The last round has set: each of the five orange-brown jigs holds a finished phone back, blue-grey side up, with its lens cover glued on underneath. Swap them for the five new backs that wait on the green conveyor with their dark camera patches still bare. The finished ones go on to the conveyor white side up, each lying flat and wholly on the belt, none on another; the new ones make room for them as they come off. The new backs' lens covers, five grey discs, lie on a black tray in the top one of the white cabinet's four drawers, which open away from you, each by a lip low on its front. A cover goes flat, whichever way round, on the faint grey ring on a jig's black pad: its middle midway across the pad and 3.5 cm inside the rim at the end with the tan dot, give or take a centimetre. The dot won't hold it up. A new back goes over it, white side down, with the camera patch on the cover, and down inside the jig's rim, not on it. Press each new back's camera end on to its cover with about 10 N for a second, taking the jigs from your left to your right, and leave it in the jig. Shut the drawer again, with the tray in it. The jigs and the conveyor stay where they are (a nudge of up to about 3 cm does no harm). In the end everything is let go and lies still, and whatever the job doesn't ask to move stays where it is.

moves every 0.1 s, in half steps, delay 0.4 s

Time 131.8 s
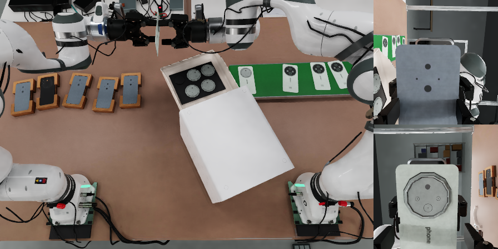C570 R465662397400500497500600500089e611618325 L468662400600503498503400503073e371600302

L508502536503492495490
L508502532503494495490
L510502528503494495490
L513500527505494496490
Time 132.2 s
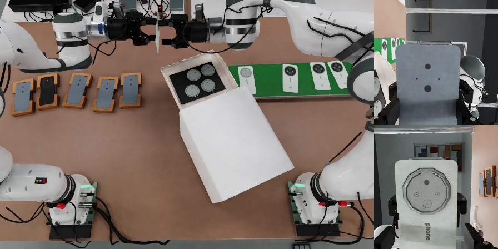C570 R465662397400500497500600500089e611618325 L468662402600502500502400502073e371601302

L513500527505494496490
L511500526504494497490
L508502527502494496490
L506502528502494496490
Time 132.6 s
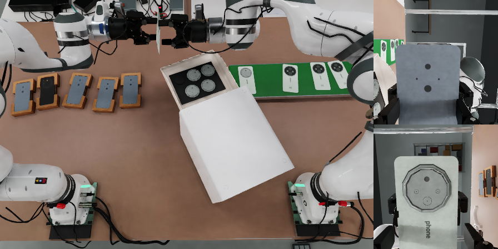C570 R465662397400500497500600500089e611618325 L469662402600501500501400502073e371601303

L504502527502494496490
L504502527502494496490
L504502522502494496490
L503502515
